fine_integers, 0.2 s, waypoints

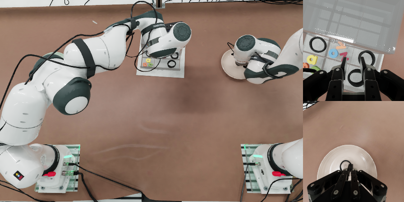R 519 -468 32, 25 -36 -90, -82 -58 0, 7. L 562 -51 122, 40 7 -92, 17 -99 0, 28. Camera -44 20 1046, 32 3 -95, 0 -100 -3
51883,-46806,3231,25533,-13263,5862,654,56181,-5113,12230,-30299,-2587,-6376,2798

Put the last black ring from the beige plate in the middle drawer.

51196,-42225,6638,25960,-12564,5890,42,55099,1534,13037,-29924,-3722,-6346,2779
